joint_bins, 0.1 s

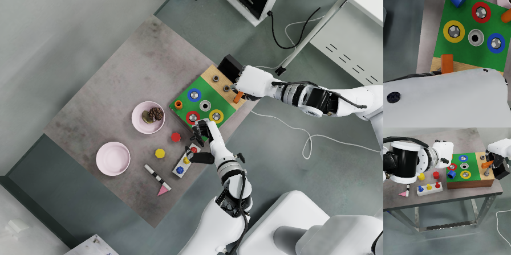R joints -66 -39 43 -112 41 28 67, 515 -139 134, 6 39 -92, 96 23 16, 16, tips -38 130 188, -45 166 207, -50 121 152, -70 125 143, -91 131 136. L joints -100 32 -76 -110 -50 -28 -64, 508 92 189, 57 51 -64, 33 -86 -39, 24, tips 22 98 202, 22 159 213, 33 118 159, 55 122 155, 77 127 151. Camera 441 145 1001, 12 -11 -99, -69 -73 0

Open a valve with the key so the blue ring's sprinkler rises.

129 124 123 138 113 100 118 0 128 128 128 128 128 128 128 128 128 128 128 128 128 128 128 128 128 128 128 128 128 128 77 128 128 128 128 128 128 128 128 128 128 128 128 128 128 128
